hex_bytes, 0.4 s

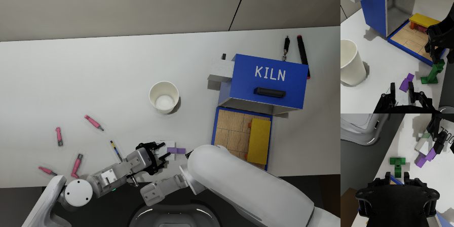R 63 747 -3, 0 100 0, -50 0 86, 25. L -31 766 43, 75 51 43, 50 -1 -87, 24. Camera 866, -1 98 19, 100 1 0

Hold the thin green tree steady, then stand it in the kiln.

7EA8189817FA81F802B1D800800800800800800A58
